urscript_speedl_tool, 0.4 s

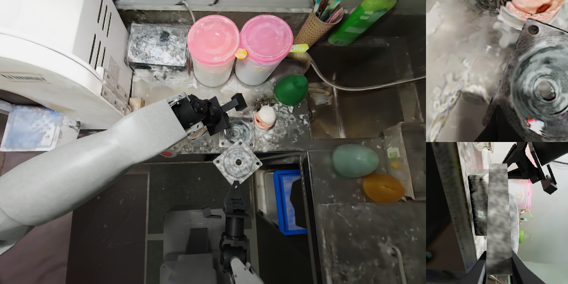R 98 531 -51, 7 8 99, 2 -100 8, 20. L 64 540 172, 50 84 20, 36 0 -93, 0. Base. Head -8 48. Camera 589, 4 99 16, 100 -4 0

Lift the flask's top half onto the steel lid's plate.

speedl(in_tool([-0.135, 0.037, -0.071, 0.02, -0.05, -0.03]), a=5) # right
rq_move(255) # right
speedl(in_tool([0.001, 0.001, 0.001, 0.00, 0.00, 0.00]), a=5) # left
rq_move(255) # left
set_base([0.000, 0.000, 0.000])
set_head([0.00, 0.00])
